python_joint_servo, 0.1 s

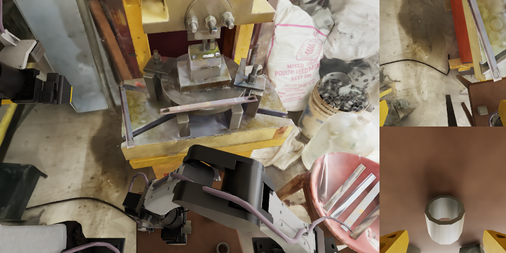R joints 74 131 71 -43 4 -14, 93 24 603, 0 -23 -97, 100 -2 0, 63. L joints 13 78 97 -84 7 12, 278 317 999, 44 -2 -90, -2 -100 2, 94. Camera -59 -19 1347, 58 2 -81, 0 -100 -2
right.servo_j([1.300, 2.283, 1.236, -0.753, 0.072, -0.246])
right.gripper.move(0.063)
left.servo_j([0.225, 1.361, 1.692, -1.459, 0.128, 0.218])
left.gripper.move(0.094)

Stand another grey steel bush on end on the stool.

right.servo_j([1.297, 2.296, 1.193, -0.705, 0.074, -0.250])
right.gripper.move(0.064)
